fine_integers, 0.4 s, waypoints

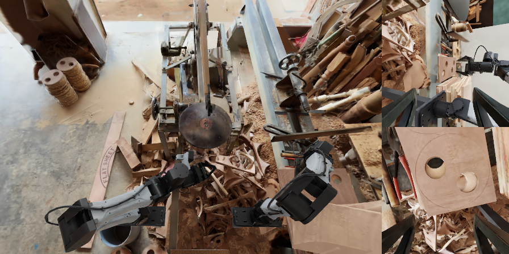R 174 -468 7, -1 -22 -97, -97 25 -5, 73. L 161 -34 112, 41 -82 -40, 2 -43 90, 72. Camera -89 41 923, 49 0 -87, 1 -100 1
17434,-46772,734,18247,-23665,2630,7317,16071,-3376,11197,19813,2890,4087,7171

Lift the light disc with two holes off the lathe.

15746,-48783,-2107,15001,-25465,1802,6756,16525,-4670,13000,18454,3203,4418,7072
